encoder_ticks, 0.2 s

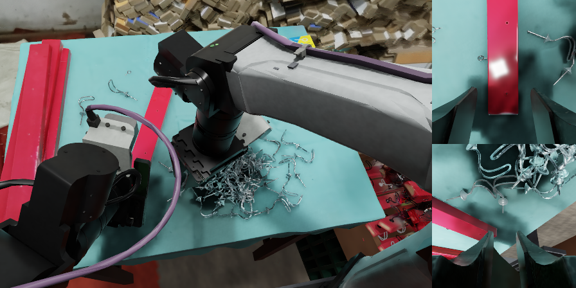R joints 33 98 69 -60 -6 96, 229 -21 71, -4 10 -99, -89 -46 -1, 25. L joints -39 60 25 -8 -13 -12, 231 82 60, 69 -27 -67, -37 -93 0, 58. Camera 51 -3 549, 43 -14 -89, -17 -98 7
2421,3161,2831,1364,1980,3135,25,1600,2730,2328,1955,1895,1912,58

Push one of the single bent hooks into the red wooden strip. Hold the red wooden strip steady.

2430,3176,2812,1389,1963,3168,24,1594,2738,2305,2022,1876,1906,57
